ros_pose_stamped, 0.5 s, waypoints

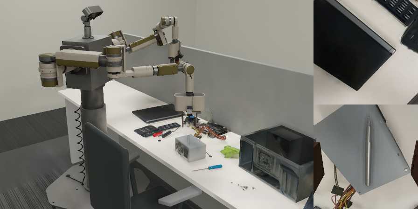R 640 -105 208, 2 6 -100, -96 -27 -3, 60. L 410 367 385, 0 -1 -100, -3 -100 1, 84. Camera 1030 -1678 907, -32 88 -34, 94 34 0
right_pose: {position: {x: 0.6404, y: -0.1052, z: 0.2084}, orientation: {x: -0.797, y: 0.604, z: 0.011, w: 0.028}}
right_gripper: {position: 0.0604}
left_pose: {position: {x: 0.4099, y: 0.3672, z: 0.3846}, orientation: {x: 1.000, y: -0.014, z: 0.002, w: 0.004}}
left_gripper: {position: 0.0840}

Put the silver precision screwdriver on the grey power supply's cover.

finished: true
